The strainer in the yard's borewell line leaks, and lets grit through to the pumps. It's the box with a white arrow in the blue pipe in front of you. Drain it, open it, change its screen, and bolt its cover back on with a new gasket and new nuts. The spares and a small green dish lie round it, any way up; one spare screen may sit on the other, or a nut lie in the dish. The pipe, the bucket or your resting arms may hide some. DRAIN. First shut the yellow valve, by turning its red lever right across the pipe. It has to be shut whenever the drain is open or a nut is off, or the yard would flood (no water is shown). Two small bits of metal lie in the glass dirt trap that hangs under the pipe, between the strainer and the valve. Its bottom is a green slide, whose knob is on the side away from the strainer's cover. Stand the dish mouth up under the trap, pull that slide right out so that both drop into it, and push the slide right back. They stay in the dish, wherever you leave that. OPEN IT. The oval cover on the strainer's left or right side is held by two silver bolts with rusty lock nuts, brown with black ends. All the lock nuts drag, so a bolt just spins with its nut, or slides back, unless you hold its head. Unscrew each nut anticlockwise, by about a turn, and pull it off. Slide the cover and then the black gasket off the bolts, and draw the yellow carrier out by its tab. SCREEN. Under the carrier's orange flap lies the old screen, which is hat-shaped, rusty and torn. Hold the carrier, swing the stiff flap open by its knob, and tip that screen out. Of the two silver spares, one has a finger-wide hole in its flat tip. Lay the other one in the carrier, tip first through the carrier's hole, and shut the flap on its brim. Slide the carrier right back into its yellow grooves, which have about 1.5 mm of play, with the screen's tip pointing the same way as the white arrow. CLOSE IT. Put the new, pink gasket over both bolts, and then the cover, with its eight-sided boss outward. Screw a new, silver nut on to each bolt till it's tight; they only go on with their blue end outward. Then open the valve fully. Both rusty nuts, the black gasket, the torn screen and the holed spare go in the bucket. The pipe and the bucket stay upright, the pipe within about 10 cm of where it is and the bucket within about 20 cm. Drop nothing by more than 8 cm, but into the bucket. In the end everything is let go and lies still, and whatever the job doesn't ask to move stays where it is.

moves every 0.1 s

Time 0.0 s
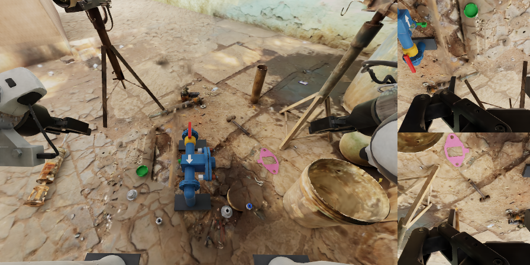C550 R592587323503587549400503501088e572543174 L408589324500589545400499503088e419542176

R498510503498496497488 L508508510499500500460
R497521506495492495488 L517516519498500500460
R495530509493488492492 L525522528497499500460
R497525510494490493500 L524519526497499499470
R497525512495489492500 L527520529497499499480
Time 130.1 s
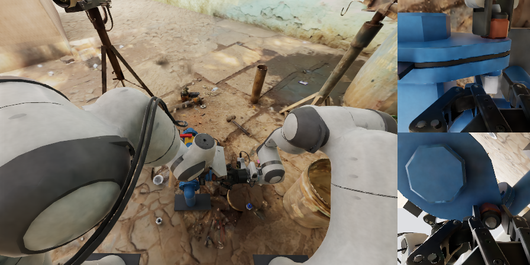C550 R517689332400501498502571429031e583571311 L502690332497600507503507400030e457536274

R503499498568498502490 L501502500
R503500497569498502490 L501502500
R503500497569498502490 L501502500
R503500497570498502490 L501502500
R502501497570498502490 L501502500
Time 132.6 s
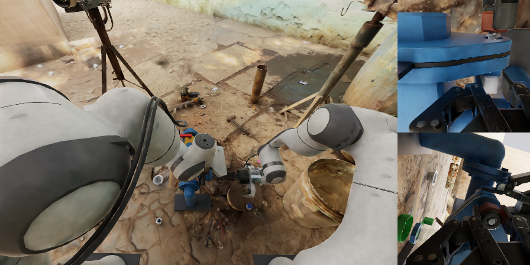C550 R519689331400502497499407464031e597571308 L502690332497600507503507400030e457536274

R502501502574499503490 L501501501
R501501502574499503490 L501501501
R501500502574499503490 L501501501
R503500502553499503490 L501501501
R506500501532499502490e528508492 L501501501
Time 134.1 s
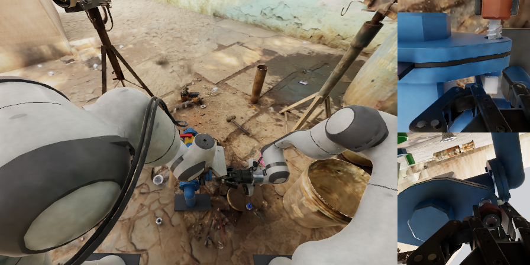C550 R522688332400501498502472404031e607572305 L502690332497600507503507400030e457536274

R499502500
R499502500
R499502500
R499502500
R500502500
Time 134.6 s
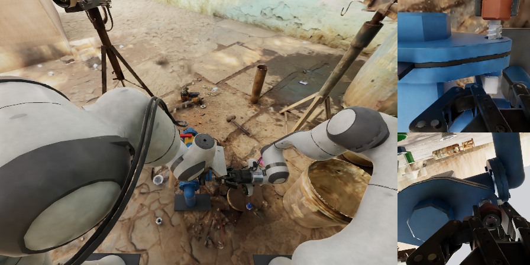C550 R522688332400500497502473404031e609573305 L502690332497600507503507400030e457536274

R500502500
R500502500
R506502501 L501501500500500500514
R512502501 L501501500500500500506
R518502501 L501494500500500500506
R523501502e517501492 L501486500
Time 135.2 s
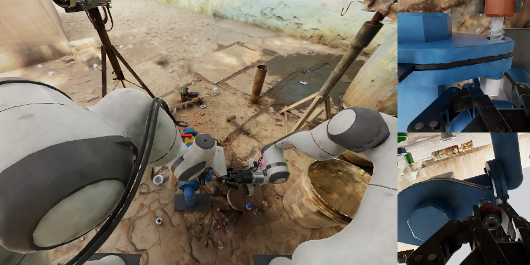C550 R524689331400501496503474404031e609573305 L503691333496600507503507400035e458536275

R520500502e519502491 L500477497
R514499503 L500470497
R507499504 L499464496
R502499504 L499461495
R509484516493496496490e503485492 L497450495
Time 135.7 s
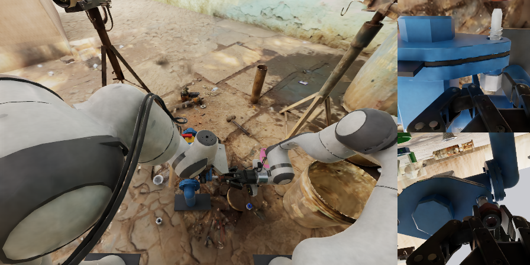C550 R528689331400501497503474404031e613573302 L503685333496600507504507400036e455534272

R519468528489491492490e496470489 L494441494
R530453540487488489490 L481433496499501499500
R537443545487486487490 L468429499
R537436544486485487490 L454428502498502498500
R535435540485485487490 L446429504497502498500
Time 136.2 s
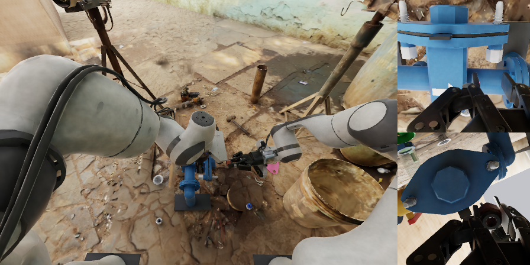C550 R538674346402511481513459410031e612564299 L498666337496600506505506400036e445525264

R532438538484484487490 L443431504497502497500
R531442536484484487490 L444433504497502497500
R533444535483484487490 L446434503498503497500
R535445534483485488490 L448435502498503497500
R540445530482488488490 L449436502498503497500
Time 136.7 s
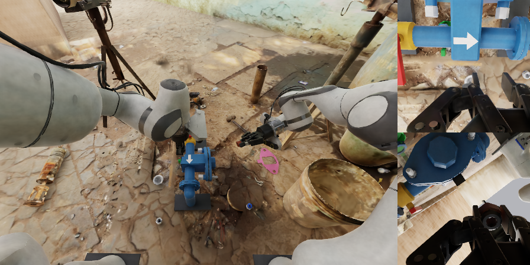C550 R551653360410521461520440422031e607558299 L479644344497600502506502400036e431519253

R543445526481490488490 L450437503498503497500
R543452516482494490490 L464453500499503498500
R541459508483497492490 L479469497499503498500
R538465501484499493490 L491484493
R536469492484502494490 L497492492
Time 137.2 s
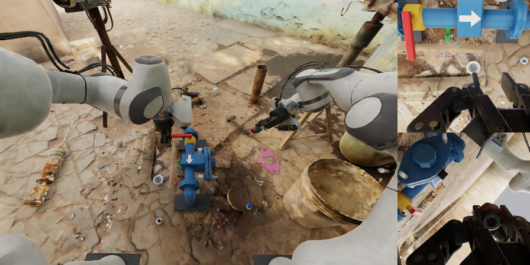C550 R565637365415524453515425435031e607559299 L469632346499600501505501400036e424517247

R536470486485505495490 L497494493
R537469480486507495490 L498494494
R537468474487509495490 L498494494
R535467469488511495490 L498494495
R532466464489512495490 L498495496
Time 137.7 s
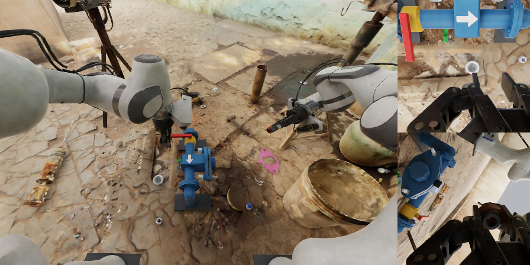C550 R581630360413524458502415448031e611554294 L469631345499600500503500400036e423517246

R518471471492509497490 L497498497
R516473469492510497490 L498500497
R517476468491511497490 L498502498
R521477464490513496490 L500502499
R515480472493511498490
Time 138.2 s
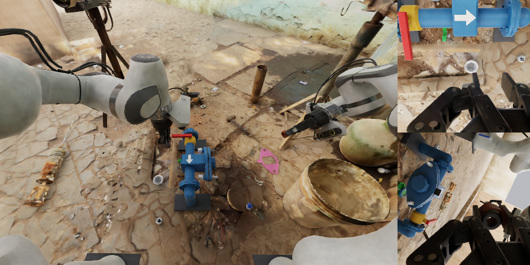C550 R592626350410526465491410457031e612545285 L468630343499600500503500400036e422516244

R517481471494512497490 L501501502
R519484470493513496490 L501501502
R523486468492514494490 L501501502
R516488475494511495490 L501501502
R517491474494511494490 L501501502
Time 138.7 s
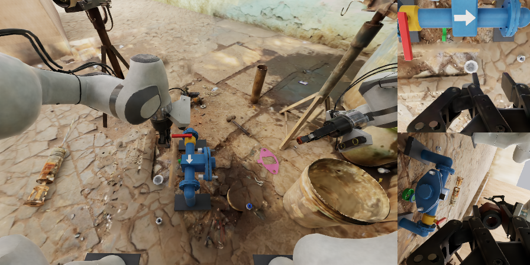C550 R602623341407527474483408466031e612539278 L468630343499600500503500400036e422516244

R519495472494512493490 L501501502
R523498468493513492490 L501501502
R516496475495511494490 L501501502
R517498474495511493490 L501501502
R519501473495511492490
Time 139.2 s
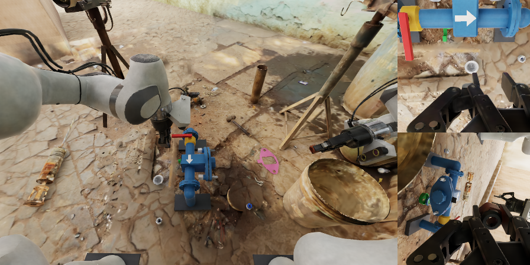C550 R611625332407532483472407476031e612535272 L468630344500600500503500400036e422516244

R523504470494512491490
R515500477496509494490
R517501476495510494490
R519504475495510493490
R521506473494511492490
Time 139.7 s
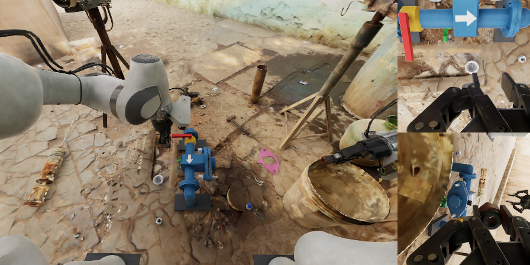C550 R621630321409540490461409486031e612532267 L468631344500600500503500400036e422517244

R516502478496510493490
R513500480496509494490
R510499483497508495490
R509499485497507495490
R508498487497506495490
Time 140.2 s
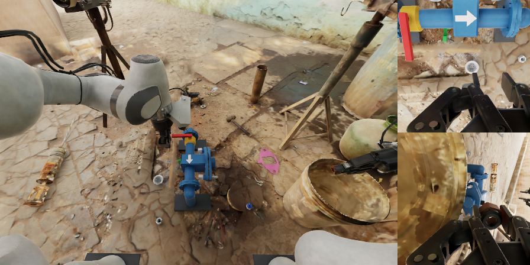C550 R628634314411545496455411494031e612531264 L468631344500600500503500400036e422517245

R506497489498506496490
R504496491498505497490
R503495493499505497490
R503495493499505497490
R503495493499505497490
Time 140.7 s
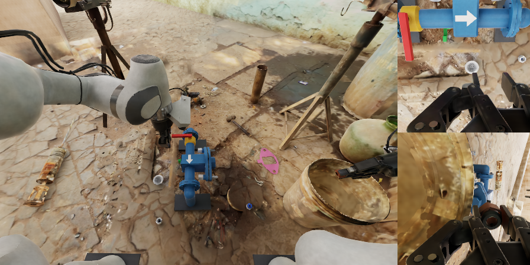C550 R631636311412548498452412498031e612530262 L468631344500600500503500400036e422517245

R503495493499505497490
R501494495499504498490
R499492497499503498490
R498492498500503498490
R497492499500503498490
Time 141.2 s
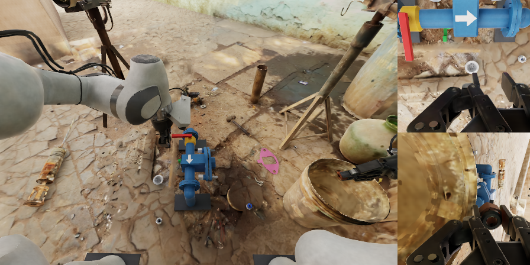C550 R633636309413549499451413500031e612530262 L468631344500600500503500400036e422517245

R497492499
R497491499
R497492500500502499520
R498494500500502499520
R498497501500501500520
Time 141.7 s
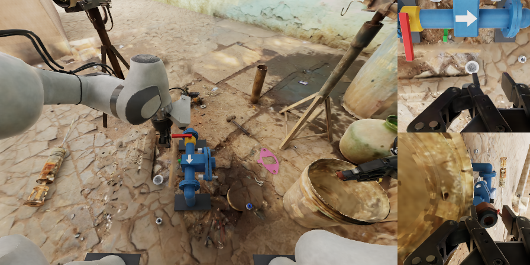C550 R632634309414550500450414501043e610528260 L468631344500600500503500400036e422517245

R498500502500500500513
R499502503
R500503503
R500502503
R501502502
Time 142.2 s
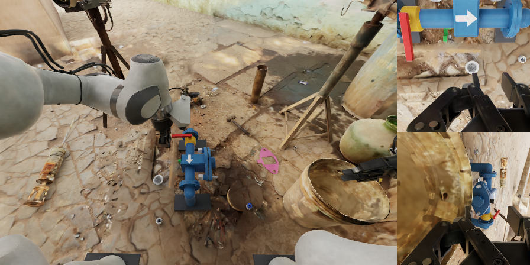C550 R631634309414551500449414501051e610528260 L468631344500600500503500400036e422517245

R502501502
R502501502
R502501502
R502501502
R502501502
R502500502
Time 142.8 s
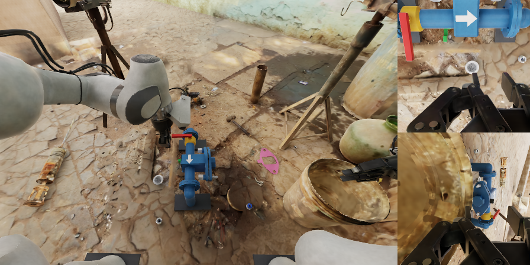C550 R631634309414550500450414501051e610528260 L468631344500600500503500400036e422517245

R502500502
R502499501
hold
hold
hold
